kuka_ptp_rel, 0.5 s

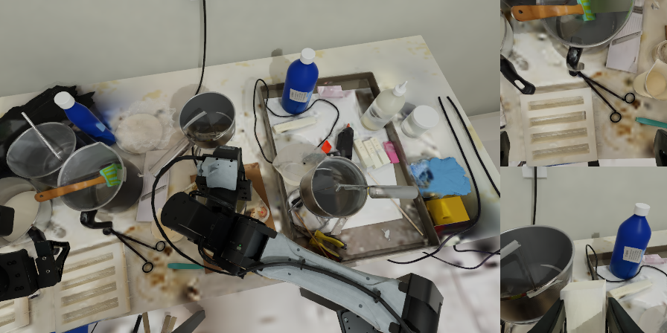R joints 55 114 98 -21 70 30, 408 -9 282, 92 -33 -20, -32 -95 8, 28. L joints 13 78 99 -84 7 12, 278 355 310, 46 -1 -89, -1 -100 1, 98. Camera 180 4 794, 35 -8 -93, -20 -98 1

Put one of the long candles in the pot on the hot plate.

R: PTP_REL {A1 0.52, A2 -0.12, A3 -2.82, A4 1.71, A5 0.41, A6 0.95}
R: GRIP(0.0)
L: GRIP(98.2)
